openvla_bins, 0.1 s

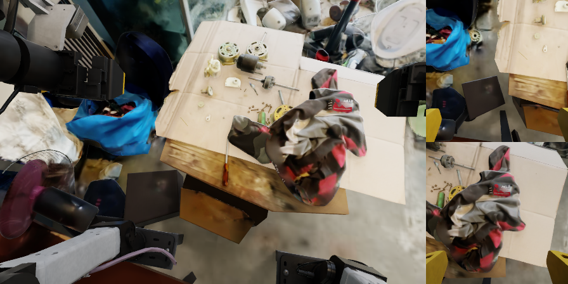R 304 -69 322, 12 -16 98, 99 2 -12, 80. L -218 -106 387, 16 -7 99, 98 11 -15, 94. Camera 618, -8 -37 -92

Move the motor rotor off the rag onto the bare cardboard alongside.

124 122 137 128 124 119 215 128 128 128 128 128 128 255
